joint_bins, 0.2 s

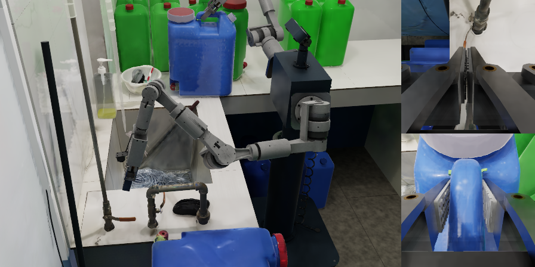R joints 92 23 -21 -105 115 108 64, 305 -428 405, 66 -7 -75, -9 -100 1, 27. L joints -2 60 -63 -50 -47 115 -19, 657 506 187, 29 11 -95, 2 -99 -11, 1. Camera 533 1560 1096, -9 -82 -56, -99 11 0

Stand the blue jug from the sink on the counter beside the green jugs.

128 128 128 127 128 128 129 0 128 128 128 128 128 128 128 4
